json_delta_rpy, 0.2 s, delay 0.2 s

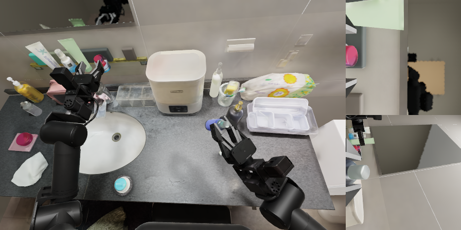R 361 -83 334, 74 56 37, 65 -74 -16, 35. L 619 405 337, 100 4 2, 4 -100 1, 64. Camera 153 3 792, 46 11 -88, 6 -99 -10

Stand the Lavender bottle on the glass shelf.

{"right": {"position": {"x": -0.1, "y": 1.5, "z": 1.2}, "rotation": {"roll": 0.2, "pitch": 0.0, "yaw": 0.5}, "grip": 0.00}, "left": {"grip": 0.59}}
